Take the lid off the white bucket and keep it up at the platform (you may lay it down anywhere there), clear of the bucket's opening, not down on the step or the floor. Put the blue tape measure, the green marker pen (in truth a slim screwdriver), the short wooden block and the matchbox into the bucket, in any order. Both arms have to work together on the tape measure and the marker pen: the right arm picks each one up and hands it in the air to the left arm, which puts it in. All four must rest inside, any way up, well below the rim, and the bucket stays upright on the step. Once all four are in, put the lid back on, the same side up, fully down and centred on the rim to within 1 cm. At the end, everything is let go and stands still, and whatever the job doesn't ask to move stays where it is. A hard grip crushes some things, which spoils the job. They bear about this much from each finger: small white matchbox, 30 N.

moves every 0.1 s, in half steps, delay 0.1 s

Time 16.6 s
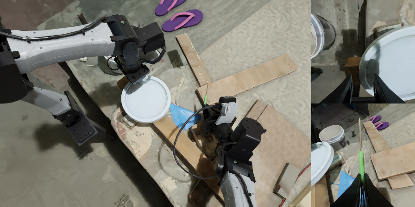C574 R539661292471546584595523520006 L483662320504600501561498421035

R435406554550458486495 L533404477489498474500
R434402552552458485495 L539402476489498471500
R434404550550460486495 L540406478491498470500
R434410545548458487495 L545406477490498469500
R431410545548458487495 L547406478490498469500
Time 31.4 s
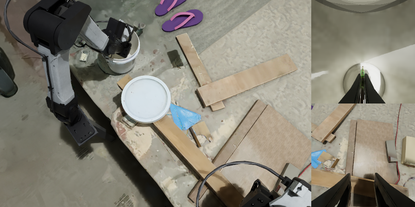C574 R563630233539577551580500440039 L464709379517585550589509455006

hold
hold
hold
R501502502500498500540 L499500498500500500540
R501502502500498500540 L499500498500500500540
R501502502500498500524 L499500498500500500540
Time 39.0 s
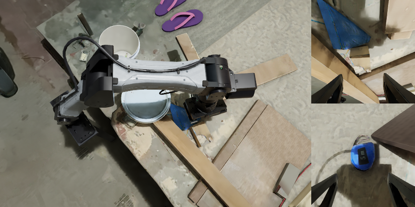C574 R646667192548578460437499422081 L538662285513597479595494530065

L502518473491496508500
L503518475493496507500
L501512478493498504500
L500506481495498503500
L497504483496500505500
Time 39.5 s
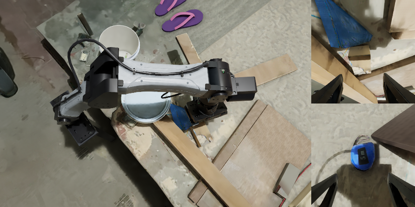C574 R646667192548578460437499422081 L539665284512597477594496533065

L494504483496500505500
L492504484496500505500
L492504484496500505500
L493504485497500507500
L493506493499500506500
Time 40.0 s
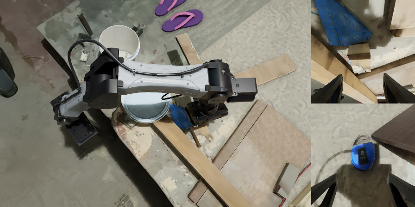C574 R646667192548578460437499422081 L539665282512596476594496533065

L493504497
L496502500
hold
hold
hold
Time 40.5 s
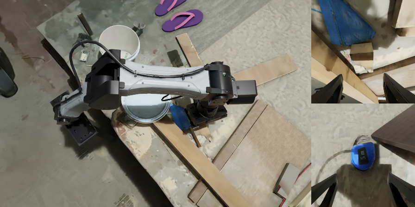C574 R646667192548578460437499422081 L539665281510596475594498533065

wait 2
R512518488 L503524498
R522534479 L502544496
R530546472 L503558493500502500500
R526544474 L502550492
R524542474 L507540493
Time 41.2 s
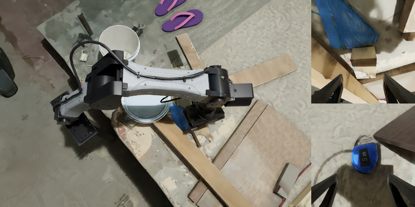C574 R648669192549578461438500422081 L538670281509596475594500533065

R521534477 L509534495
R523530481 L504534495
R521530480 L502534496
R517528482 L502532496
R517524482 L502530496
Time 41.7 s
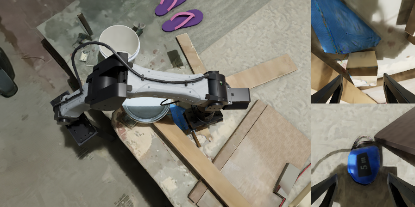C574 R651675188548578461438499422081 L539675280510596475595499532065

R517522485 L502528496
R518522484 L500530496
R517520482 L498528497
R515514486 L498524497
R513508487 L496518498
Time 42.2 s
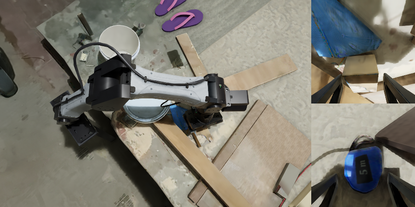C574 R652679187548579461438499422081 L539678280510596475595498532065

R513504490 L496514498
R513504490 L496514498
R511504491 L496512498
R511504491 L494512499
R511502491 L494510499
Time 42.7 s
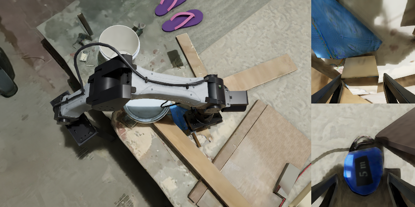C574 R652679187548579461438499422081 L540679280510596475595498532065

R509498495 L497506499
R509494499
R507492503
R504494502
hold
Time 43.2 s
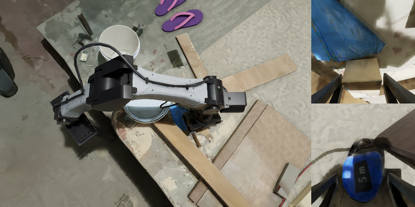C574 R654680186548578461438499422081 L539681280510596475595499532065

hold
hold
R498502501499500503460 L500498500500500500460
R498502501499500503460 L500498500500500500460
R498502501499500503460 L500498500500500500460
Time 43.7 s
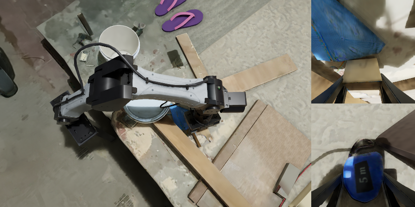C574 R654679186548578461437499422061 L539681280510596475595499532052

R498502501500500500460 L500498500500500500460
R498502501500500500460 L500498500500500500460
R498502501500500500460
R473468521500498500490 L499450503500500488490
R448432541502496499490 L499402506500500477490
R432418554504492500490 L496374509501502471490
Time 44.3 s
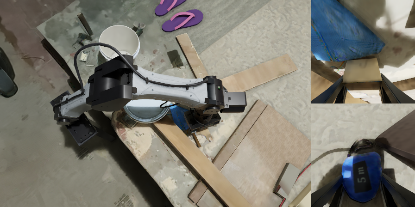C574 R654679186548578460437499422058 L539681280510596475595499532052

R425404565509486495490 L503352512502502466490
R433400560512484488490 L504356514502502466490
R456416536510490487490 L499398514501502476490
R462428537511488484490 L488416531505506481490
R462438542515484482490 L478418549510510482490
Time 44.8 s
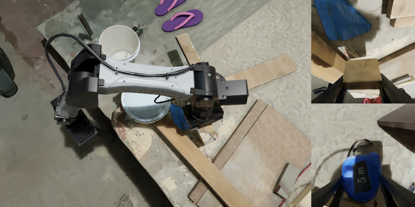C574 R640670197549581468446500416058 L538661280523594475594485532052

R449442550516478483490 L467408565512512481490
R467440549515480482490 L471418553512512481490
R478436551517478478490 L463438558513514487490
R478440549519476477490 L453462564517518494490
R466446551520474479490 L441476576519520500490
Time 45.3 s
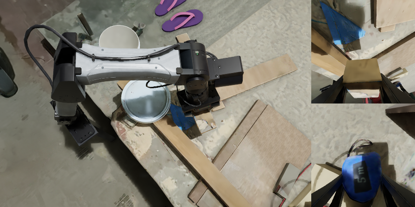C574 R630667204553582480456506410058 L533650288528593478594478526052

R475448543518478480490 L450476568518518498490
R479444553519476477490 L452472567520520497490
R477444554520474476490 L449472566521522496490
R466446559521472477490 L441474576522522498490
R475444551520476479490 L449474569520518497490
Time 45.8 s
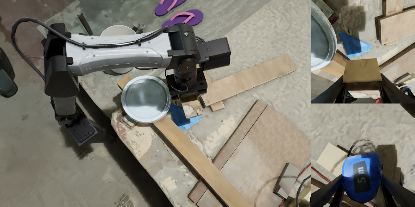C574 R622667210557582492468513406058 L525651299523596482597480517052

R479442553521476477490 L450474571520520497490
R477444554523476476490 L447476570522522498490
R466446559523472476490 L439478577523524500490
R474446553521476477490 L449478566521520499490
R477444554521476477490 L449476566522520498490
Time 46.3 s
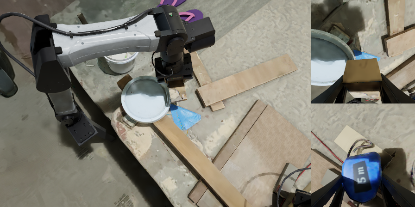C574 R612665218560580510485523404058 L515650313518598490598483506052

R476442557523474476490 L447478570523522500490
R467444560526472477490 L438480578524522501490
R473446552524476478490 L450478568522520501490
R474444553524476478490 L448478567523520503490
R472442557525474475490 L446480568524522501490
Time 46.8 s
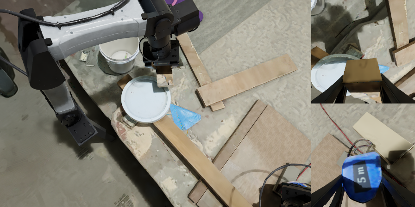C574 R604664225560576524500530405058 L506650325514599497599485496052

R464440564526470474490 L438480578525524503490
R472442554526476477490 L449478569523520500490
R475440555526476477490 L452476571525522499490
R475438558528474476490 L451478573526524500490
R462438564529470475490 L443480582527524502490
